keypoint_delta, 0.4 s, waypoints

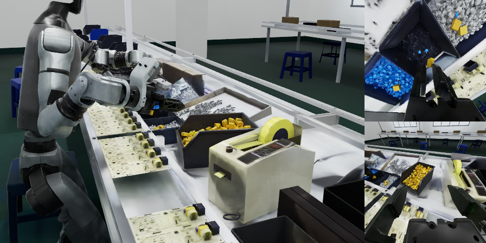R -33 234 815, 70 30 64, 67 4 -74, 82. L -121 389 1268, 8 98 -19, -42 -14 -90, 12. Camera 467, 0 33 95, 100 0 0

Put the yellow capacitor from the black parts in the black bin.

R500500500 L532487449546475460547471431
